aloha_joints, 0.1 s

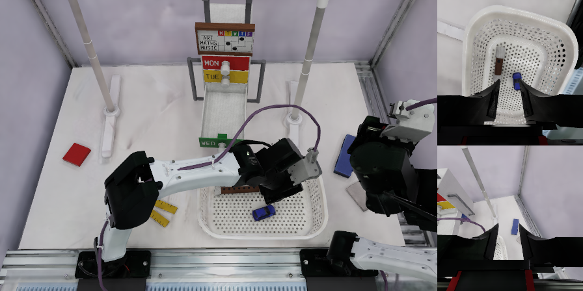R joints 63 42 76 -69 77 34, 183 -305 392, 95 -28 -13, -28 -96 0, 47. L joints -68 114 91 -33 3 9, 178 -147 102, 15 -54 -83, -97 -22 -3, 44. Camera -175 0 944, 51 2 -86, 0 -100 -2
[-1.192, 1.994, 1.590, -0.572, 0.059, 0.155, 0.50, 1.107, 0.726, 1.330, -1.205, 1.343, 0.589, 0.53]

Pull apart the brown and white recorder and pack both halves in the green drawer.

[-1.172, 2.084, 1.721, -0.715, 0.084, 0.202, 0.50, 1.107, 0.726, 1.330, -1.205, 1.343, 0.589, 0.54]
